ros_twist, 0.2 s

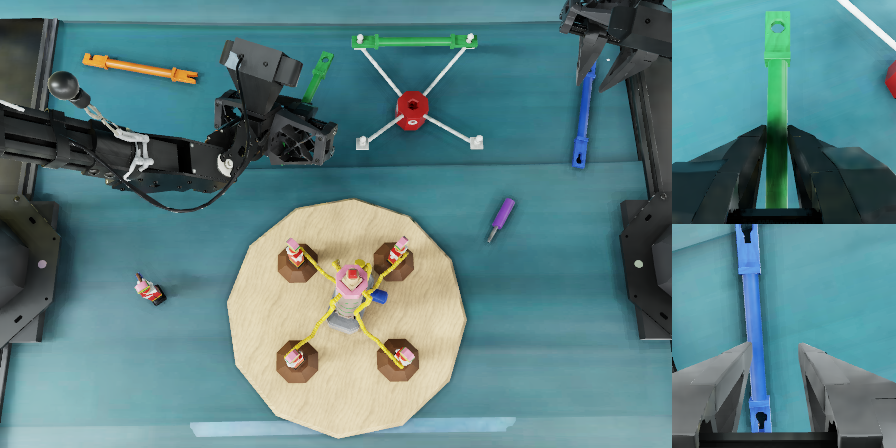R 245 -339 71, -38 13 -91, 28 96 2, 27. L 212 51 69, 69 -42 -58, -41 -90 16, 11. Camera -160 12 775, 28 -1 -96, 0 -100 1

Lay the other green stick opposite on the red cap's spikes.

right_twist: {linear: {x: -0.013, y: -0.027, z: -0.060}, angular: {x: 0.01, y: 0.02, z: 0.17}}
right_gripper: {position: 0.028}
left_twist: {linear: {x: -0.043, y: -0.086, z: 0.077}, angular: {x: -0.22, y: 0.01, z: -0.68}}
left_gripper: {position: 0.000}
